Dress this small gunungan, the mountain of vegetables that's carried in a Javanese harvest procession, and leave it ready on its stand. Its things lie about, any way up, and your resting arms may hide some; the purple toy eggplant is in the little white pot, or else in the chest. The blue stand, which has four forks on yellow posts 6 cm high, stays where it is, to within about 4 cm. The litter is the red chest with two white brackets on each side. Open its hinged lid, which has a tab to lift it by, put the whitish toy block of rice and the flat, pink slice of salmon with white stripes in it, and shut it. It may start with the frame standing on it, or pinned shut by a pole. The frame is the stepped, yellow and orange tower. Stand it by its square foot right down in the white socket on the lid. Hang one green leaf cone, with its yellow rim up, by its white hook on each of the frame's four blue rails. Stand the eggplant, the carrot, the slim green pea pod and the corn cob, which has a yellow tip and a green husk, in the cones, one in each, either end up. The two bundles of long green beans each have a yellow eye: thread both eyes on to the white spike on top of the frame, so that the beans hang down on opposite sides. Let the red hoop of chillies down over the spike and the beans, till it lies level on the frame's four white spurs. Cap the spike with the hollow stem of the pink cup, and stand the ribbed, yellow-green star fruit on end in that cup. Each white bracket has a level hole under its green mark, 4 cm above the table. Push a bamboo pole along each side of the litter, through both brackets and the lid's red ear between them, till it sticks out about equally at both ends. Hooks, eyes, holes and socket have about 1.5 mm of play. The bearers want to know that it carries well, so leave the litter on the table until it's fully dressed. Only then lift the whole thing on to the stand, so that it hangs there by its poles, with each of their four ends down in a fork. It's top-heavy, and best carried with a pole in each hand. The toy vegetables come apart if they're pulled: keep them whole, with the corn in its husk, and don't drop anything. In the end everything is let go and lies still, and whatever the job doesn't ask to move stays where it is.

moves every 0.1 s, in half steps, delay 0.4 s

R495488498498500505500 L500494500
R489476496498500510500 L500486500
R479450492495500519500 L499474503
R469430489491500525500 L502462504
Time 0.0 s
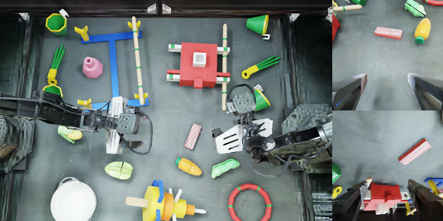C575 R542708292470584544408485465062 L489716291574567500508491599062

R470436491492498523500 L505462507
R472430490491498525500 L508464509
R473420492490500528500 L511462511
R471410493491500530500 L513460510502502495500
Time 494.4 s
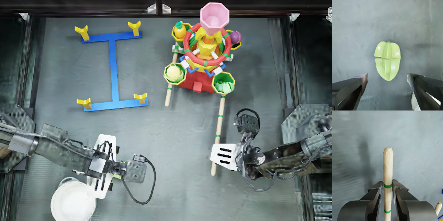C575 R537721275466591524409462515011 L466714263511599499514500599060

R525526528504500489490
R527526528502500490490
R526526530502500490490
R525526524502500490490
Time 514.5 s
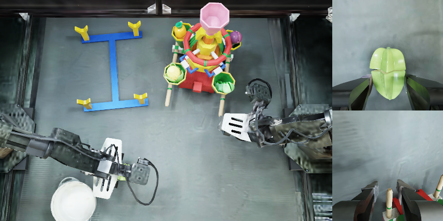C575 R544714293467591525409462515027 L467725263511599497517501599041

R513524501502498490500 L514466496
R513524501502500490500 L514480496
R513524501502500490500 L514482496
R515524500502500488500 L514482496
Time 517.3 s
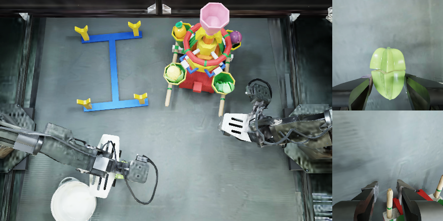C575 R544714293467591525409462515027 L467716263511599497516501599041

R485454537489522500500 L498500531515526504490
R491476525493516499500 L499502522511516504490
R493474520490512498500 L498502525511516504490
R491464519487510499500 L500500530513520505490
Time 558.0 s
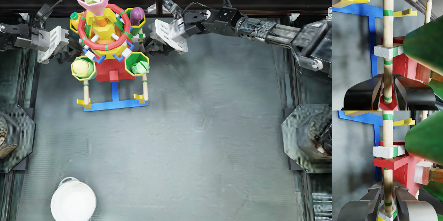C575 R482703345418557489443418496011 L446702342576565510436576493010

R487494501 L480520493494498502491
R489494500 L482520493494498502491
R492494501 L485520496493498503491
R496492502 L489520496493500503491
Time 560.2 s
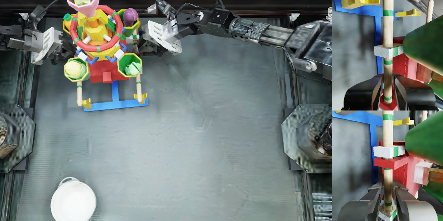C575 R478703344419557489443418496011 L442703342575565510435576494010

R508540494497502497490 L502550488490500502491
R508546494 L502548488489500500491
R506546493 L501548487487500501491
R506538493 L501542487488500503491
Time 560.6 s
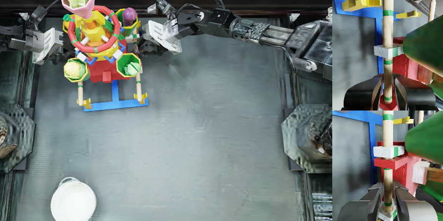C575 R478703344418556490444417495011 L442705342576565511436576495010

R506534493 L498538486490500502491
R506530493 L498536486490500502491
R506530493 L498536486489500500491
R506528493 L500534485490500502491
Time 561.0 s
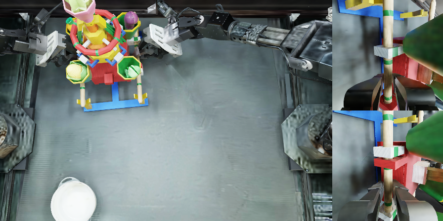C575 R478708345418556490444417496011 L442710343576564510436576494010

R504528494 L497534484490500502491
R503528492499502498490 L498534486490500502491
R505526491 L499532483488500503491
R504522489 L499528483487500501491
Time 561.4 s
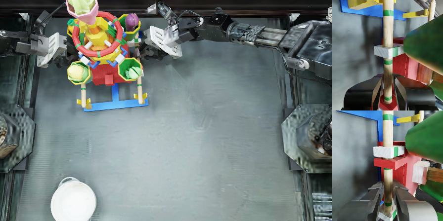C575 R479710345418556490444417496011 L442712343576564511436577494010

R505518491 L499526483487500501491
R505518491 L498526481487500501491
R503516492 L498526481488502503491
R505516491 L498524481488502503491
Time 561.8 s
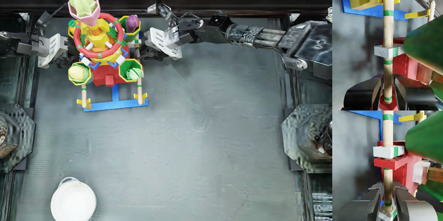C575 R479712345417556492444417496011 L442713343576564511436577495010

R503514492 L498524481488500503491
R505516491 L498524481490502502491
R503514492 L497526482488502503491
R505516491 L497524484488500503491
R503514492 L498524481488502503491
R505516491 L498524481490502502491
R503514492 L498524481490502502491
R505516491 L498524481488500503491
R503514492 L498524481488502503491
R505516491 L499524483488500503491
R503514492 L497524484490500502491
R505516491 L497524484490502502491
R504514489 L497524484488500503491
R505516491 L498524481488500503491
R503514492497498497518 L499522483490502502519
R503512492497498497518 L498520486490500502519
R502508495498498496514 L496520486488500503514
R502508499 L499518487490502502500
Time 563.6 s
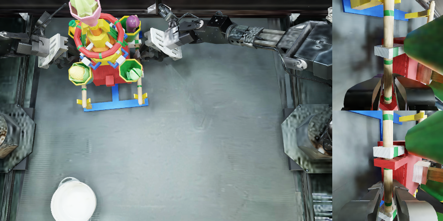C575 R479712345417556492444417496011 L442713343576564511436577494010

R504510498 L497518488490502502500
R503512497 L498518490493502503500
R509508496 L492514492493500503500
R514506498 L488510492493500503500
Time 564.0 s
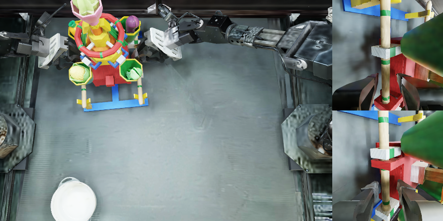C575 R478712344417556491444417497028 L443713343576564511436577493027

R521500498 L483504490493500503500
R528496499 L476504491493500503500
R543490503 L467496488492502501500
R553484506 L459492485490502502500
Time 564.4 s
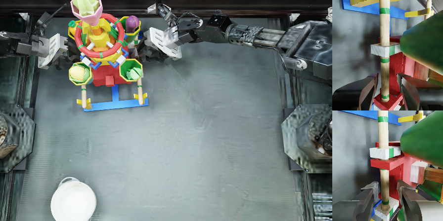C575 R478711344418556491444417496028 L442712342576564510436577493027

R566478507 L447482483491500504500
R572474506 L442476481491502504500
R577474506 L436474484491502504500
R576472504 L437472486491502504500
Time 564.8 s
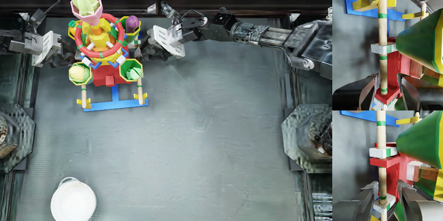C575 R482708344417556490445417496028 L439708343577563510437577494027

R571478504 L442472488492500501500
R566484502 L448476490492500501500
R554492499 L459484491492500501500
R546498500 L467490494492500501500
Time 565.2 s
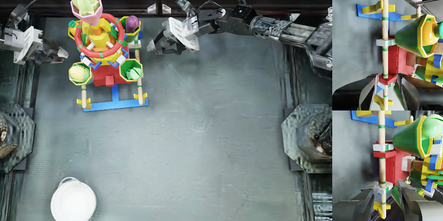C575 R493699346417555491445417496028 L427700341576564510436577493027

R531508496 L481500495491502499500
R520516496 L490508498491500499500
R513520494 L497512499491500499500
R511522495496500495500 L499514498492500501500
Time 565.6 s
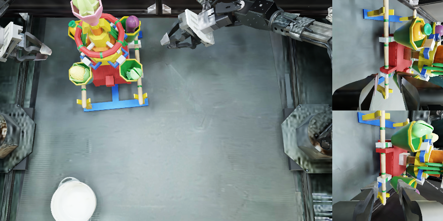C575 R502693348417555491445417495028 L420693340576564510436577494027

R511522495 L499516498491500499500
R511522495 L500516500491500499500
R512522497 L500516500489500500500
R512522497 L499516498489500500500
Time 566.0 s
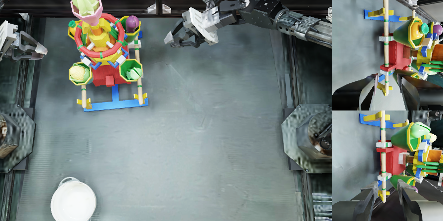C575 R503693348417555491445417495028 L419692339576564510436577494027

R508518499 L500516500491500499500
R504512500 L499516498491500499500
R504510498 L499516498489500500500
R501510497 L499516498491500499500
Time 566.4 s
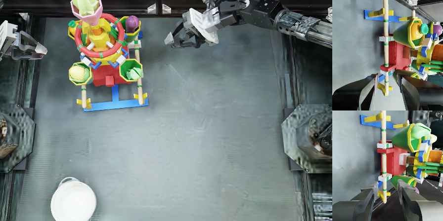C575 R504693347418556491444417496028 L419692339576564510436577494027

R502508499 L499516498491500499500
R502508499 L500516500491500499500
R502508499 L500516500491500499500
R502508499 L499516498491502499500
R502508499 L499516498491502499500
R502508499 L500516500491500499500
R500508500 L500516500491500499500
R499508498 L500516500491500499500
L500516500491500499500
L500516500491500499500
L500516500491500499500
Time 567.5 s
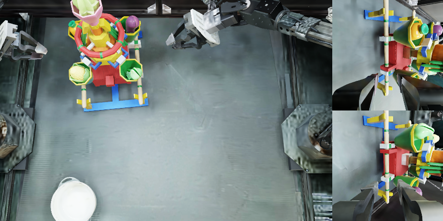C575 R504695347418556490444417496028 L419692339576564510436577494027

L500516500491500499500
L500512500494500501500
L500508500
L499504498
hold
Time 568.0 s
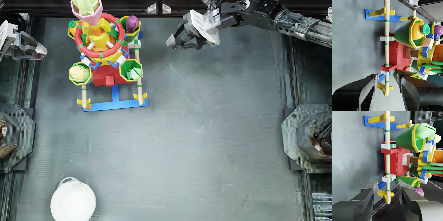C575 R504695347418557490443418497028 L419693339576564509436577492027

hold
hold
hold
hold
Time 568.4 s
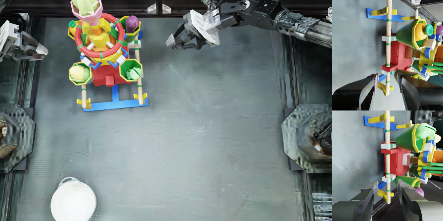C575 R504695347418557490443418497028 L419694340576564509436576491027

hold
hold
hold
hold
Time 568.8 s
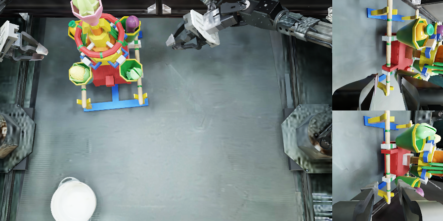C575 R504695347418557490443418497028 L419694339576565508436576491027

hold
hold
hold
hold
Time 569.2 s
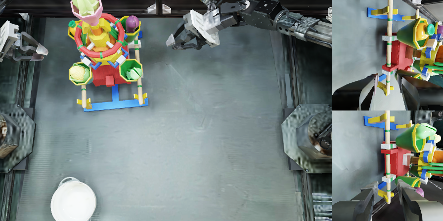C575 R504695347418557490443418497028 L419694339576565508436576491027

done
